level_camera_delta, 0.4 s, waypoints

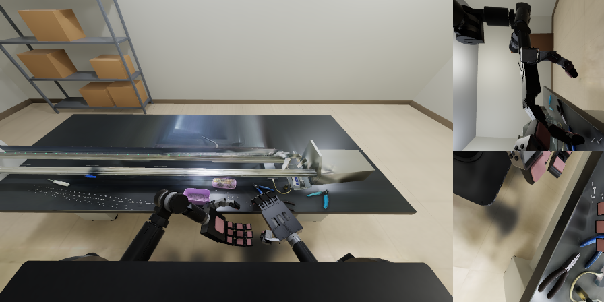R 191 780 279, -80 57 21, 42 28 86, 108, tips -36 85 167, 45 200 219, 41 227 194, 39 248 165. L 72 705 298, 60 25 76, -63 -45 64, 117, tips -33 -92 162, 54 -217 211, 50 -244 186, 47 -261 153. Base. Camera 801, 0 70 71, 100 0 0

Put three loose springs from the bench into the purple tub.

R498512494500500500501t500500500i501499499m501500500r499500500 L500500500499500499499i500500500m501500500r501500500 B500500500
